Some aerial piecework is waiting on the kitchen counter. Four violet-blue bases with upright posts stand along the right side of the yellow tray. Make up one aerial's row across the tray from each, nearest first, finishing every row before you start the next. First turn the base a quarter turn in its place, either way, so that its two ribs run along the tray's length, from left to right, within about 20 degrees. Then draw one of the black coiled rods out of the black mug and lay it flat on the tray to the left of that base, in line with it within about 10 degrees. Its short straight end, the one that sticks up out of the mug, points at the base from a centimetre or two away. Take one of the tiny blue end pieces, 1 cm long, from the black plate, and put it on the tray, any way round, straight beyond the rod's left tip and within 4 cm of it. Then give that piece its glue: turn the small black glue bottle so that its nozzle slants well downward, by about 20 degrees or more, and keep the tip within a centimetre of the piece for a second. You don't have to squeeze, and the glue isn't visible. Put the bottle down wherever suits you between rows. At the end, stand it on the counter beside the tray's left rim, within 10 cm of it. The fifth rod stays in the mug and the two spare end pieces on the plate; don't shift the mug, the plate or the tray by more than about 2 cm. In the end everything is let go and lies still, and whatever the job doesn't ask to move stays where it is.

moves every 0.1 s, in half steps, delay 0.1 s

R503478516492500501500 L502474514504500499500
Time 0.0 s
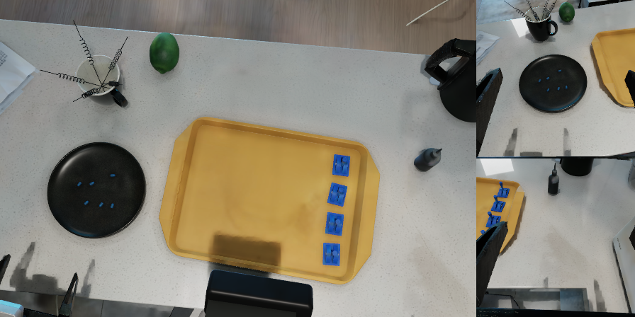C575 R595714234515531594599495486101 L434713263520526594597509477101

R506458533484500503500 L505452528506500499500
R509444565470500505460 L507426552506500499460
R514442589463500507460 L508414568508500499460
R515468611453502512460 L512416589506500499473
R513494622450504517466 L514426601504500499492
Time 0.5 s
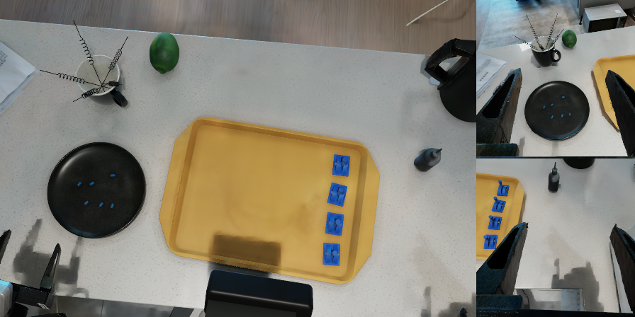C575 R598703251514553584599496486056 L436694276521516596597509477062

R491532619451508531478 L513456618
R477554614454516539491 L512476626498496498500
R450578594455520543500 L504518629489490498500
R437590578455528544500 L506544627487490496500
R419598559458528538500 L498578614483486495500
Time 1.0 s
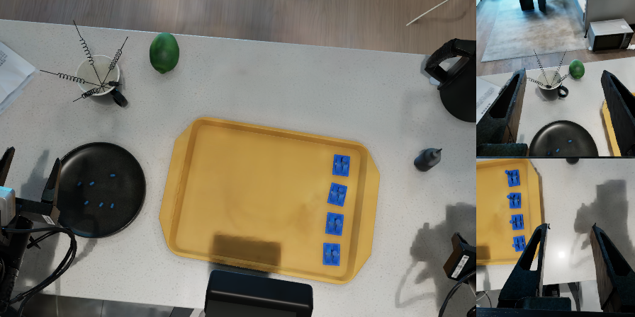C575 R591716276501583556591522466035 L437688306516516597598507483061

R415604546457530532500 L489600601479484494500
R409608524457528524500 L487612577477484494500
R409610512458528517500 L484616562477482496500
R409612492459526509500 L487596539482486499500
R411612479460524503500 L492576522486492498500
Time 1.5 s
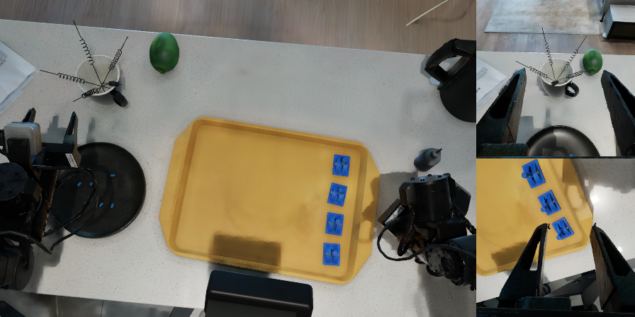C575 R570742282495597525570521432035 L435711325503531595600501497061

R417604466463522498500 L495538509492496499500
R426596460467520496500 L496518501
R445572465475514494500 L498508498
R463552472483508495500 L498506498
R481526485491504497500 L500504498
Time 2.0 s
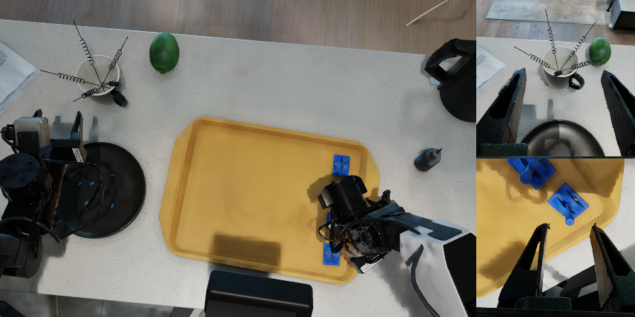C575 R555763274500600501558501418035 L434715326502533594600500498061

R493506495 L500504498
hold
hold
hold
hold
hold
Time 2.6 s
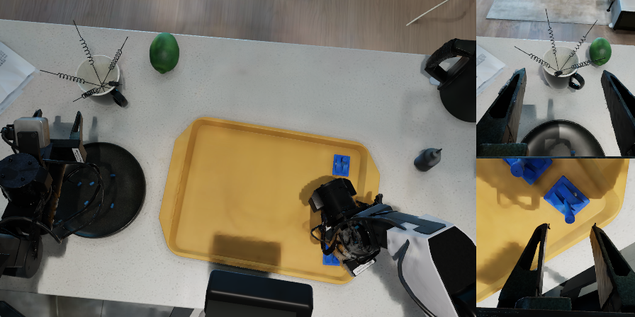C575 R554764274500600499558499418035 L434715326502533594600500498061

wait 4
R500516500500500500492
R502532498500500500492
R502544498500500500495
R505554491
R505542493
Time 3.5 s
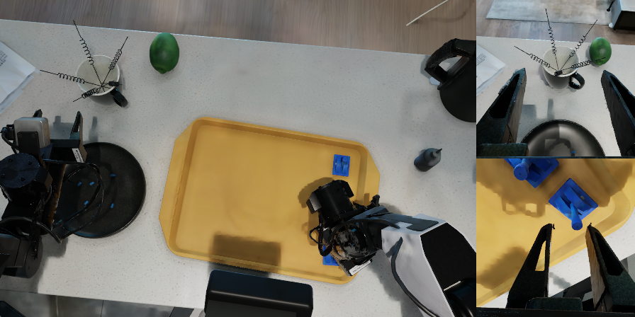C575 R553769274499600501557502418027 L434715326502533594600500498061

R507530495
R506514497500500498473
R504506499500500498473
R504502499500500500487
R504502499500500500491
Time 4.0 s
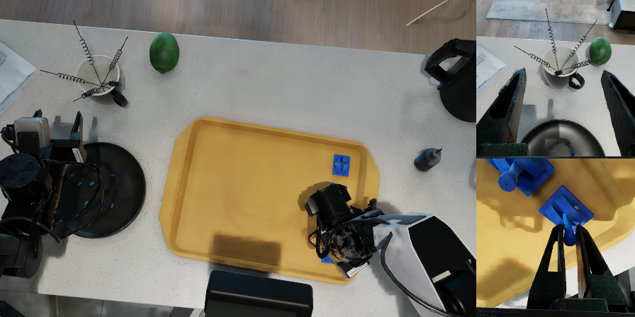C575 R553773274500600501557501418010 L434715326502533594600500498061

R504500499498500500491
R504500499498500500491
R504500499500484498491 L506506509501514508500
R504498499500468498491 L513512516500528514500
R502498500500450500491 L517522525498540523500
R502498500500438500491 L520526533499550531500
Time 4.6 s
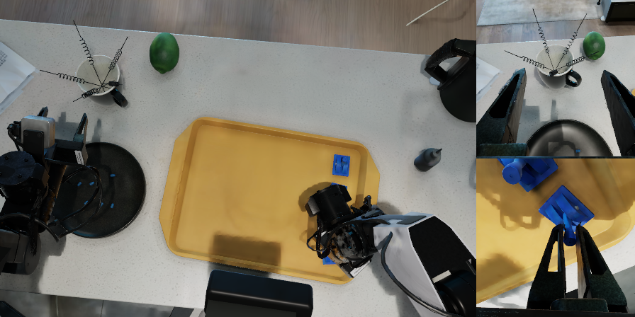C575 R554773273500600500575500434010 L438718328517535592597511478061

R502498500500434500491 L519528539500556533467
R500498502500430500491 L521530541498558533467
R500500502500430500491 L520528543498558533480
R500500502500430500491 L522528545500558533500
R502502500500430500491 L520532545500558533500
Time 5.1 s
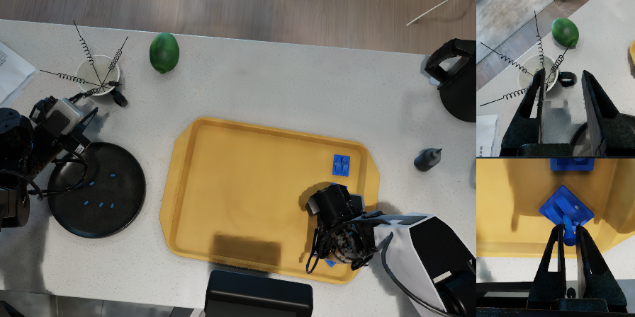C575 R554772273501600500600499494010 L445726336550547573564537432029

R502502500500432500491 L522536543498560533500
R502504502500440500491 L521536541497552529500
R502504502498448500491 L521536541498544523500
R502506502498464500491 L520530531498532514500
R502506502500478500491 L514524524499520508500
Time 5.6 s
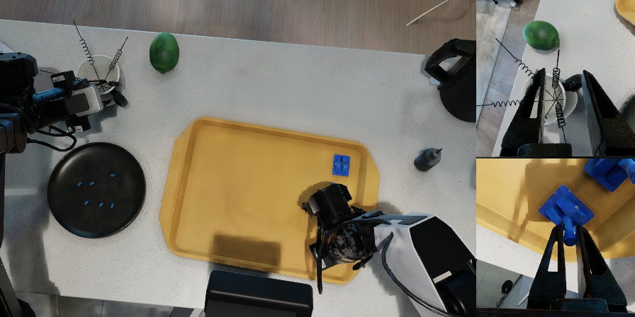C575 R554772274501600501590499544010 L450735344562562547519547414029

R502504500500488500525 L508510513501510504500
R502502500500496500525 L505502507
R502502500500500500519 L502498502
hold
hold
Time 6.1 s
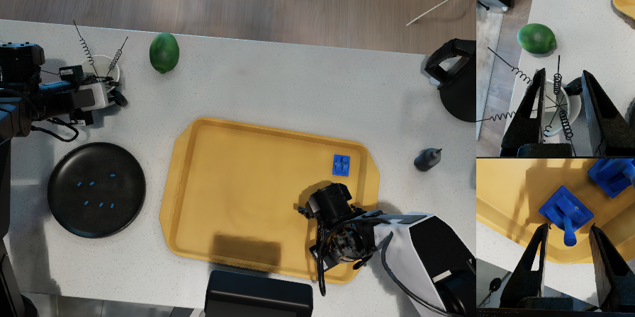C575 R554773274500600501587499549033 L451737345563564544515547413029

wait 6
R505480505 L506514509500498500500
R512460508 L509526519500496502500
R533448527512500508500 L512538522500496502492
R551442548523500516500 L512542524500496502492
R586460562539502524526 L509532519500498502495
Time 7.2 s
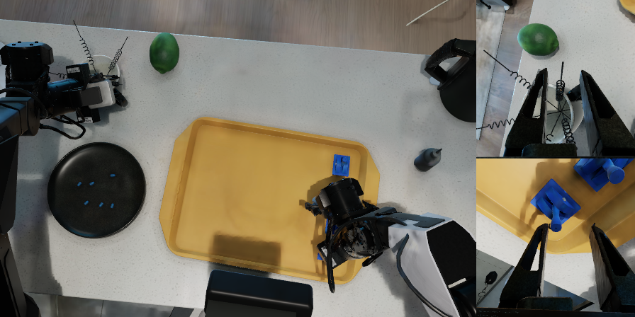C575 R559765278495600506586501551033 L453742349562564546516548413022

R604480569552500529526 L506522513
R622500572557502533515 L501510508500500500479
R626512571557502535500 L501502504502498500480
R634522572557504535500 L500502502500498500492
R634528572555502535500
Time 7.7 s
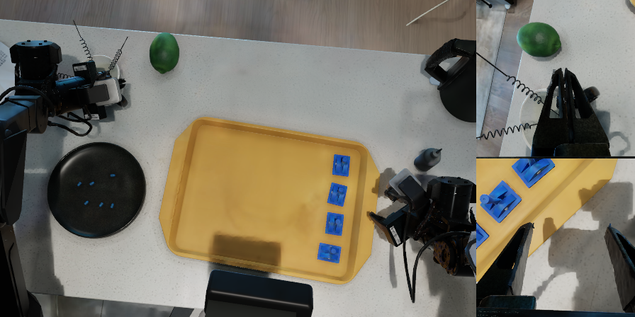C575 R584762298463577553583501556059 L454745351562563547516548414002

R630530569553502533500
R623528566550502532500
R592520551539502524500 L505490493
R567518535529502515500 L512476488
R530508519516500507500 L523458480
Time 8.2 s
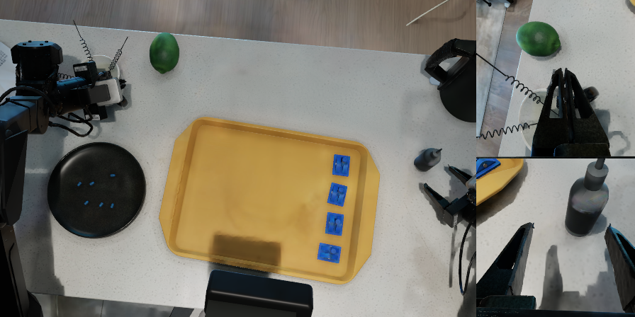C575 R608767311448540575582501557059 L454744350561564547516548414002

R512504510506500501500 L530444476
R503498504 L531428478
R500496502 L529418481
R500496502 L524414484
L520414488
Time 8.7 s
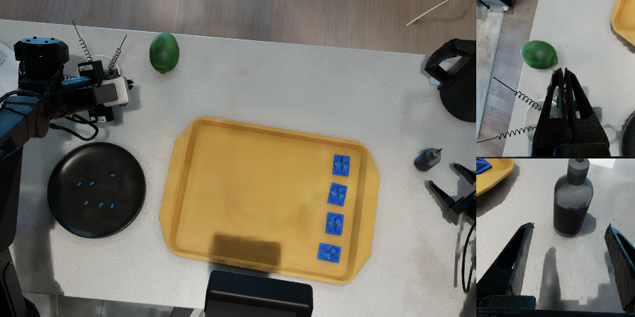C575 R609768312447538576582500557059 L461728345561565546516546413000

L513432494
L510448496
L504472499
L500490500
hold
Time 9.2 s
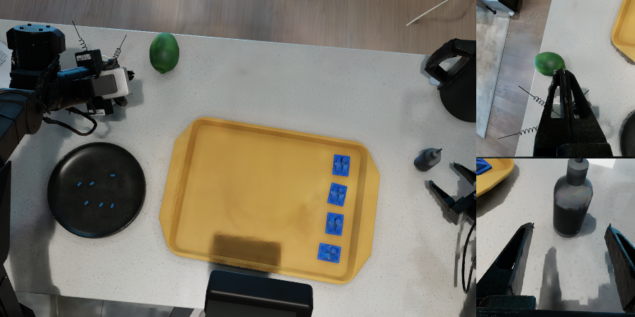C575 R609768313447538576582500557059 L463718343562564546516548414000

hold
L489514498502508500528
L481530493504516499528
L464556492504522499520
L457572489502526498500
L458574493502522498500
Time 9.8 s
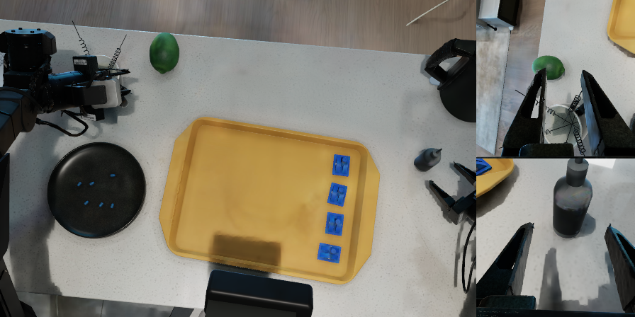C575 R610768313447538576582500557059 L459725342569561538501552415027

L463568496502520498500
L478548500500514498500
L486534502498508500500
L494514503
L498502502
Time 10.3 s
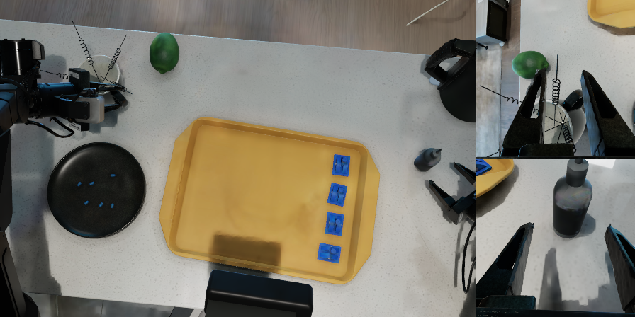C575 R610768313447538576582500557059 L454737341573561530492552415028

hold
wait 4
L506510511502498500500
L514522520
L520536523502500502491
L524546522500500502491
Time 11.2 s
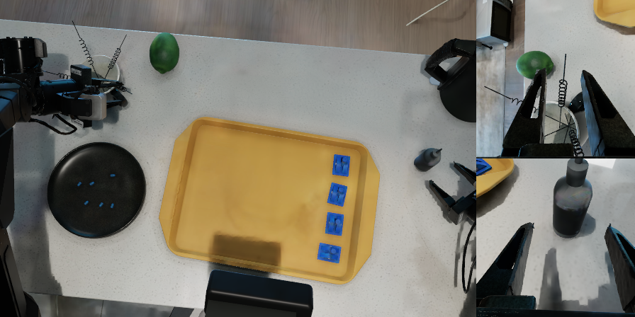C575 R610768313447538576582500557059 L456740344573560532492554416025

L519534517500500502494
L512522512
L507510507500500500481
L505502503500500500481
L502502500500500500494
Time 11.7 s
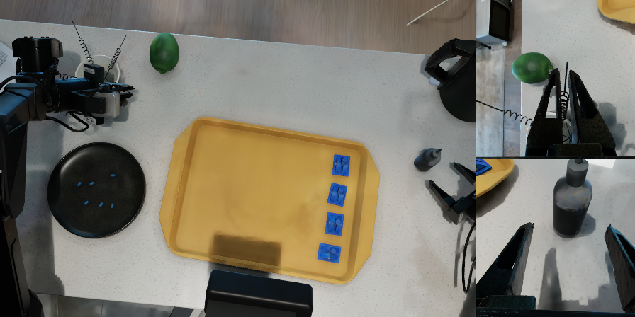C575 R610768313447538576582500557059 L458744347573560532492554416002

hold
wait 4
L505494495
L510486490
L519472480
L528456475
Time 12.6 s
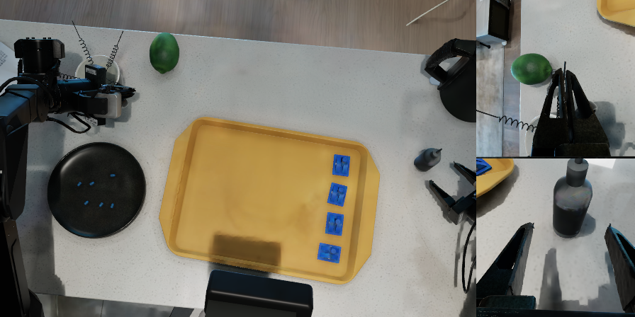C575 R610768313447538576582500557059 L460743345573561532492553416002

L533438470
L535428467
L531416470
L528414473
L519430482
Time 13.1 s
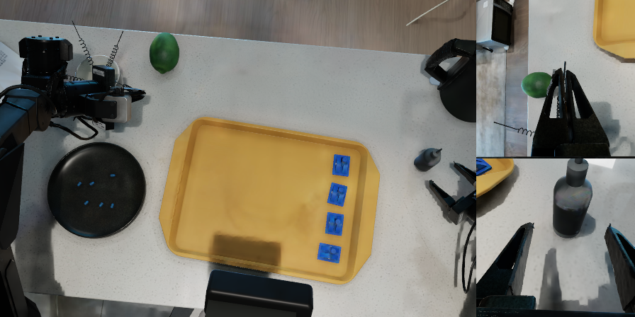C575 R610768313447538576582500557059 L467727338573561531492553415002

L514444489
L505470495
L502488498
hold
hold
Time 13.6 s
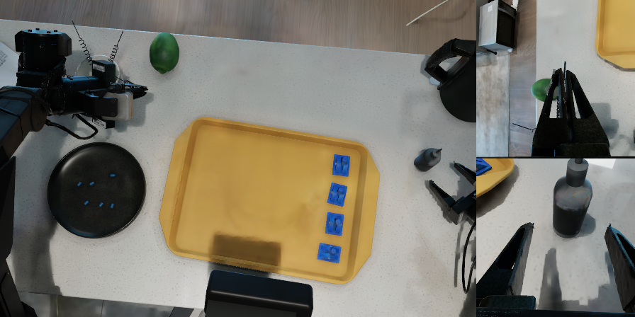C575 R610768313447538576582500557059 L469720337573560532492554416002

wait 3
L517512483497498507499
L537526465492498514499
L568536437487500519499
L583542427486498523499
L597546414486500525499
L600548409486502525499
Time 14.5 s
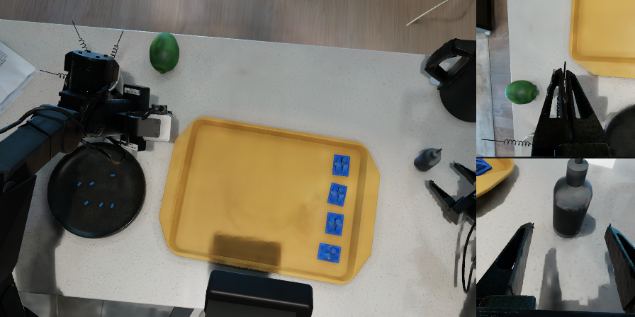C575 R610768313447538576582500557059 L483730324558576529488543410002

L603548407484502525499
L604548409484500525499
L603556405482502527499
L602554409484502527499
L602554409484502527499
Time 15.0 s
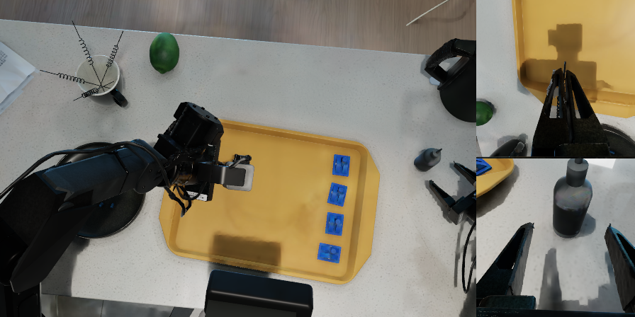C575 R610768313447538576582500557059 L506742303536591520484527405002

L600558409483500529499
L600562411483500529499
L599566414482500527499
L588574424488502522499
L579582431491502518499
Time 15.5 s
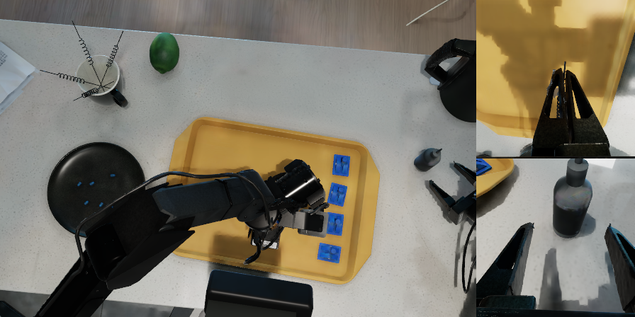C575 R610768313447538576582500557059 L529756283513599507483509402002

L558584451495502509499
L541582468
L520570484
L510558498
L505540503
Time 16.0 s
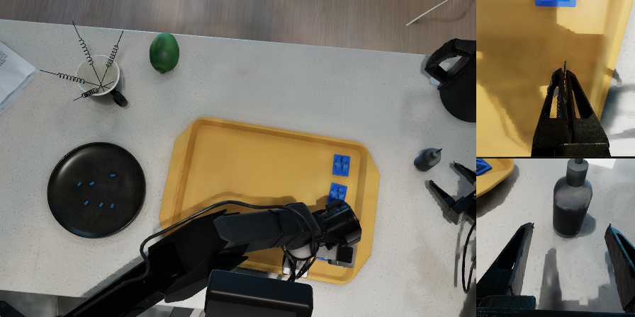C575 R610768313447538576582500557059 L538774275509599505482507402002

L503528506
L500516502
L500508502
hold
hold
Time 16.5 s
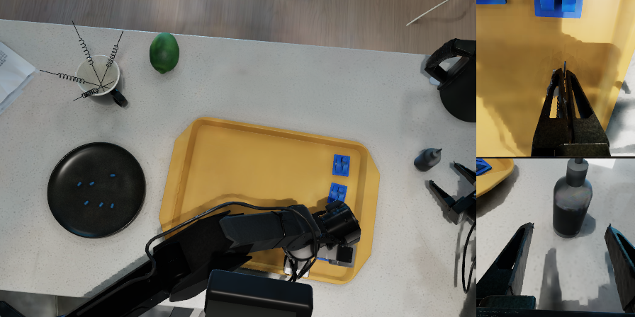C575 R610768313447538576582500557059 L539777275509599505482507402002

hold
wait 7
L502504502498500500509
L504508501
L507514503
L506516501
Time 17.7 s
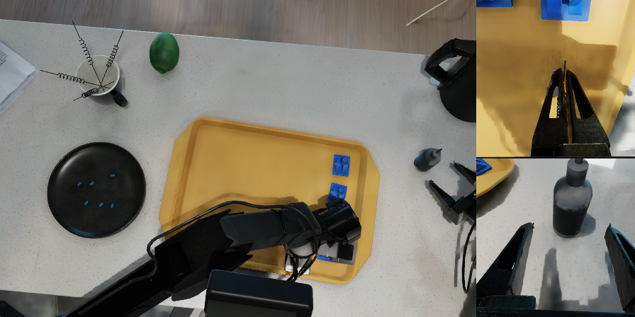C575 R609768313447538576582500557059 L539778276509599505482507402002

L506512501
L502510500
L502504500
hold
hold
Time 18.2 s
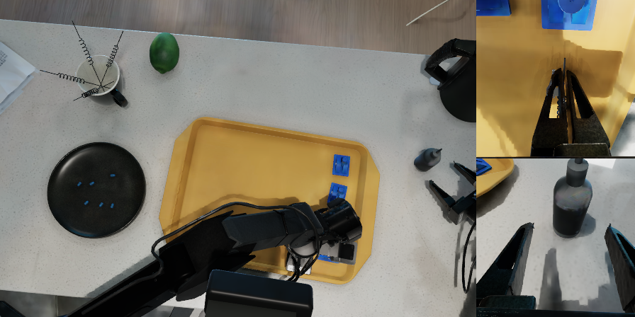C575 R609768313447538576582500557059 L540780276509599505482506402002

hold
hold
L500500498500500500514
L500500498500500500511
L500498500500500500506
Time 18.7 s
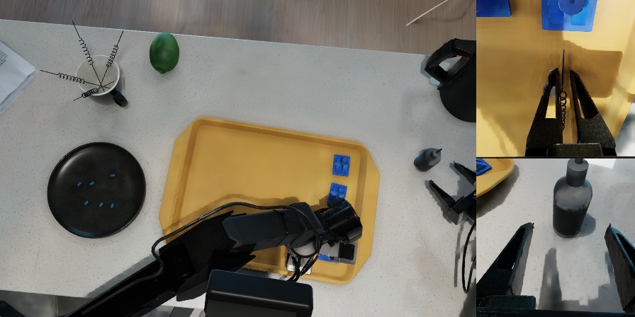C575 R609768313447538576582500557059 L540780276509599505482506402013

hold
hold
hold
L500486498
L499472496
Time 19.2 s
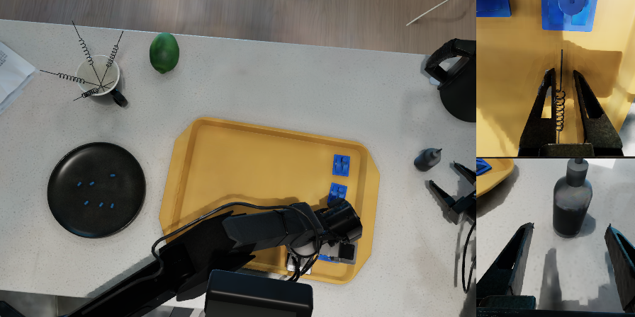C575 R609768313447538576582500557059 L540780276509600505482506402013

L500452498500500500517
L502436500502500498517
L504440501502500498510
L502450502
L502472502
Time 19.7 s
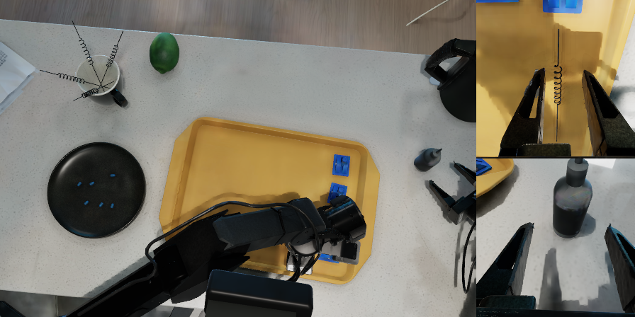C575 R609768313447538576582500557059 L539768276509600504482505402030

L500490500
hold
hold
hold
hold
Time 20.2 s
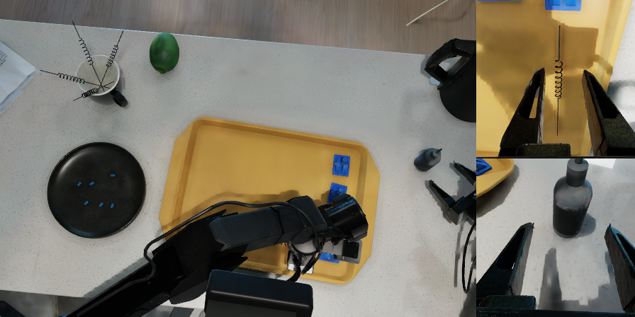C575 R609768313447538576582500557059 L539767276509600504482506402030

L475502510500498500500
L451504519500496500500
L411502534498492502500
L388500546499490504500
L371502549497488505500
L367502550497488505500
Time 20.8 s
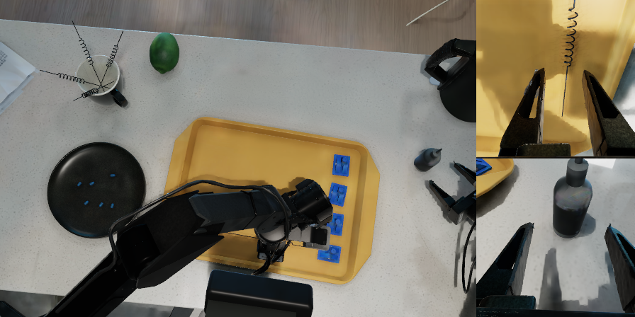C575 R609768313447538576582500557059 L520769283508600504487505401030

L363502551497486505493
L364502548498486502493
L366502548498486502495
L364504548499486504500
L367504550499486504500
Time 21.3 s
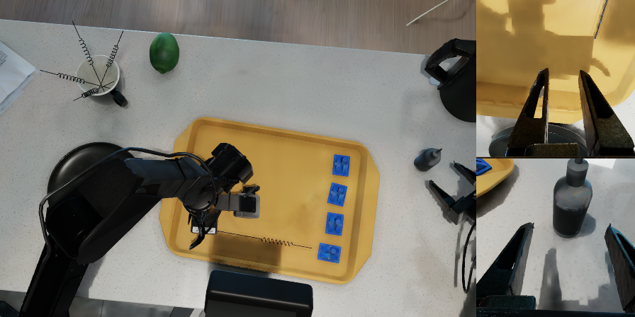C575 R609768313447538576582500557059 L488770295504600503496503400023

L367504550496486503500
L367502550498486502500
L367502552499486504500
L376502546498486502500
L382504545498486502500
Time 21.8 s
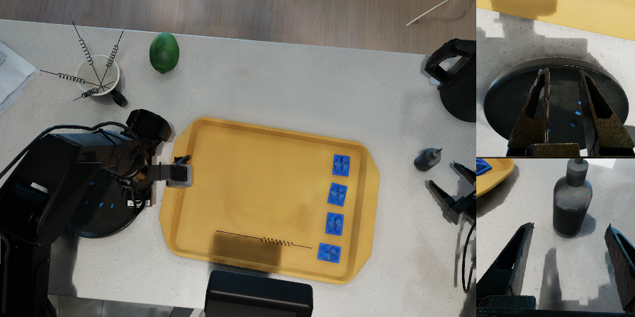C575 R609768313447538576582500557059 L456771307501600501505501400023

L409502534500490502500
L434502528500492502500
L470500513
L489500506
hold
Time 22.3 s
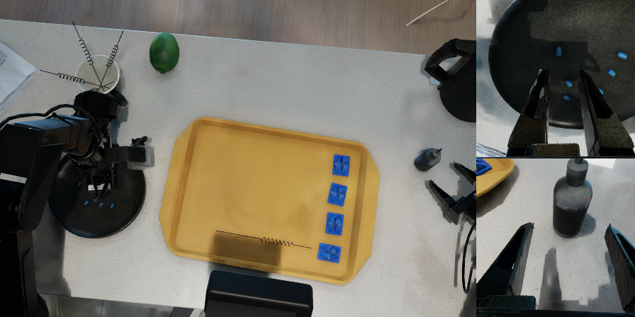C575 R609768313447538576582500557059 L442771313500600502510502401023

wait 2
R492504512 L502514502500502500492
R486508523 L504526501500502500492
R476514537500498500490 L502536502
R469520542500498500490 L502538502498504500500
R468522540498500500494 L502536498
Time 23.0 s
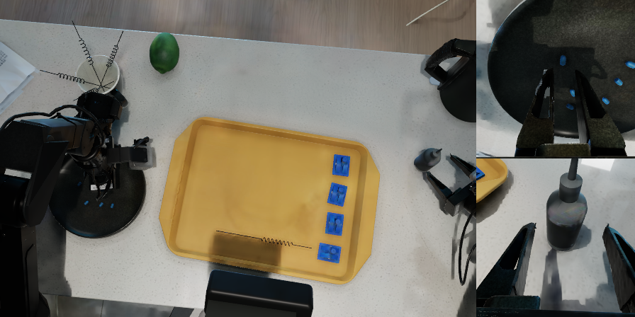C575 R607769319448537577582499557051 L443776313500600501508501400016

R469520534 L500530498
R478514522 L500518500
R484512515 L500512498
R493508505500498502472 L500508498500500500485
R496506501500498502472 L500508498500500500485
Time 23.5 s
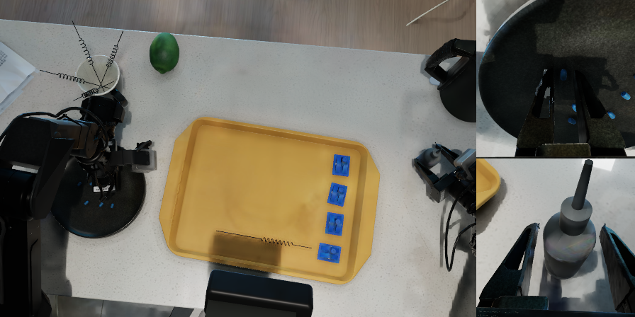C575 R603771324448537577582499557038 L443780315500600503508503400005

R498506500498500500484 L501508492
R498504500498500500488 L501508492
R498504498500500500488 L500508490
R498504498500500500488 L501508492
R498504498 L501508492
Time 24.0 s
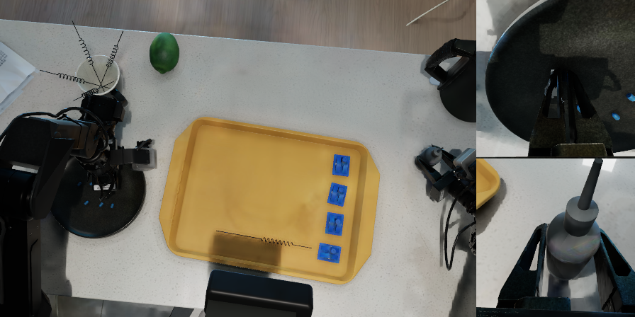C575 R603771324447537577582499557035 L443780315500600503508503400004

L501508492
R498490498 L501508492
R498476498 L501508492
R498470498 L501508492
R500466502 L501508492
R503474504 L501508492
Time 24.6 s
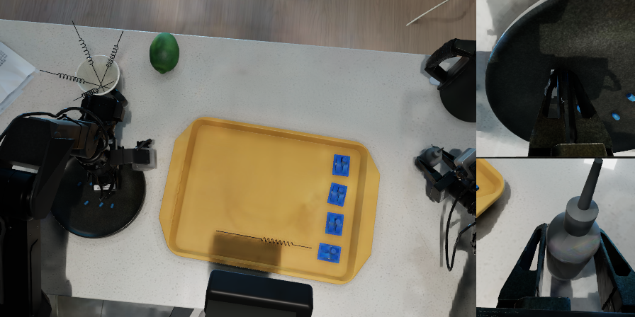C575 R603768324447538576582500557035 L443780315500600503508503400004

R502486502 L501508492
R502494502 L501508492
R502496502 L501508492
R502494502 L501508492
R502494502 L501508492
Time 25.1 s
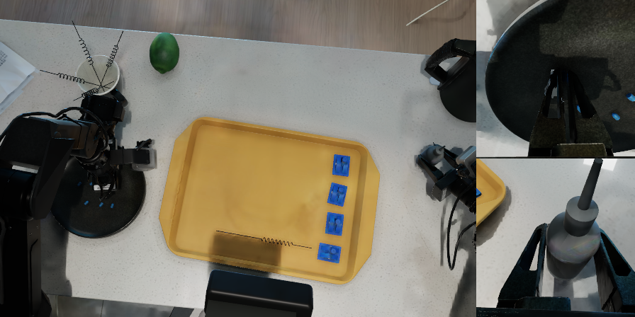C575 R602767324447538576582500557035 L443780315500600503508503400004

R502494502 L501508492
R502496502 L501508492
L501508492
L501508492
L501508492
L506488489
L514468485
L538446475
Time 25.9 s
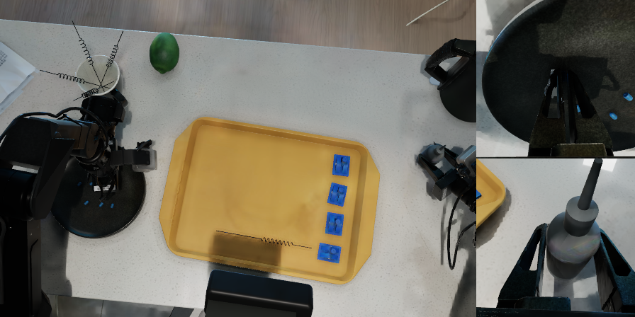C575 R603767324447537576582500557035 L444779312499600499508499400004

L559430475
L590440458
L608456442
L620476434
L622490432
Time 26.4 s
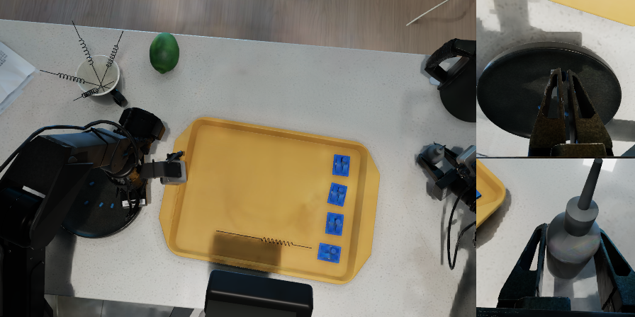C575 R603767324447537576582500557035 L465767301500600501510501400004

L620510434
L616526435
L595542449
L577550462
L543548480
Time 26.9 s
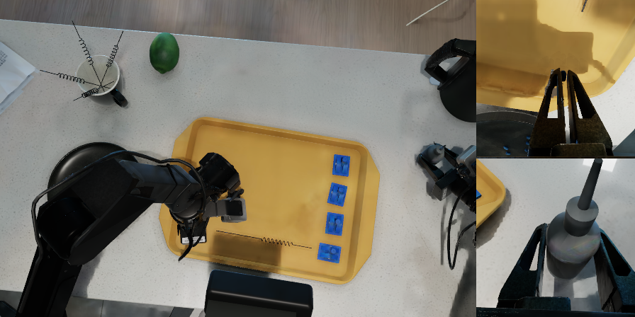C575 R603767324447537576582500557035 L490774286500600500508500400004

L521542490
L508526499
L503514504
L499504504502498500514
L499500504502500500513
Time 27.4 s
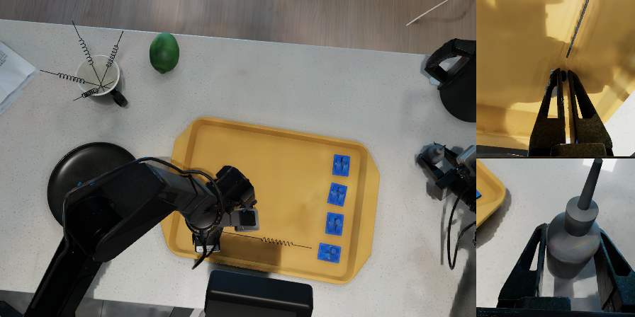C575 R603767324447537576582500557035 L493781285501600500507500400007

L499498504502500500509
L501498506
L499498506
L499498506
L499498504
hold
